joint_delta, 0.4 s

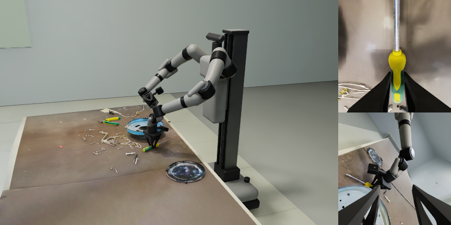R joints -36 54 -58 -81 -19 -75 4, 368 -99 206, 2 100 0, 57 -1 82, 51. L joints -49 33 -68 -78 -45 -29 -60, 444 115 12, 1 0 -100, -33 94 -1, 21. Camera 923 1697 825, -33 -88 -34, -94 35 0

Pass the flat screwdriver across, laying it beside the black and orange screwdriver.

R500501499500502498499502 L473531498462544498489479
